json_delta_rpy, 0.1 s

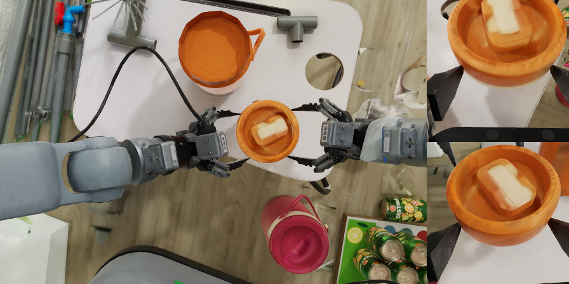R 462 -36 357, -21 72 -66, 96 28 0, 89. L 425 49 354, 40 -65 -64, -85 -53 1, 87. Camera 438 77 1114, -6 3 -100, 34 -94 -5

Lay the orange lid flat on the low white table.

{"right": {"position": {"x": 2.7, "y": 0.5, "z": -12.7}, "rotation": {"roll": 0.1, "pitch": -0.3, "yaw": 0.8}, "grip": 0.82}, "left": {"position": {"x": 1.6, "y": 0.1, "z": -13.0}, "rotation": {"roll": 0.0, "pitch": 0.0, "yaw": 0.8}, "grip": 0.82}}
